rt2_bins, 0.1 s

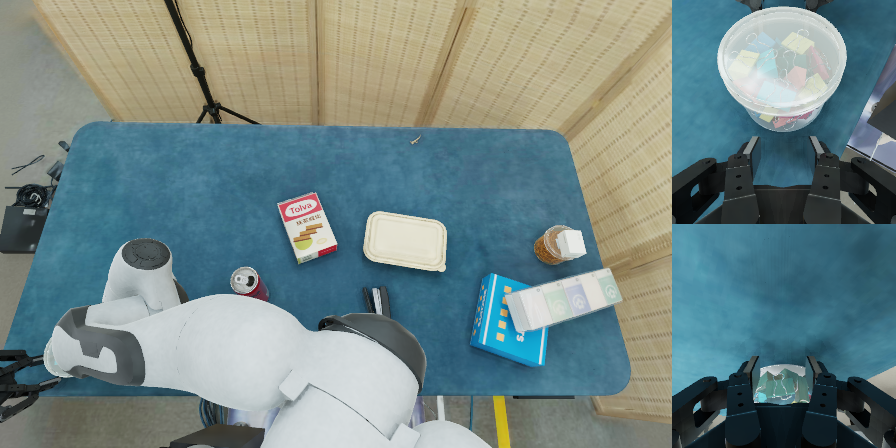R 265 477 27, -32 48 -82, -82 -57 -1, 41. L 176 595 32, 36 -46 -81, -80 -60 -1, 41. Camera 209 17 840, 40 1 -92, 9 -100 2

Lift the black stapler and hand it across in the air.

0 128 128 138 128 128 128 130 128 128 132 129 129 128 130
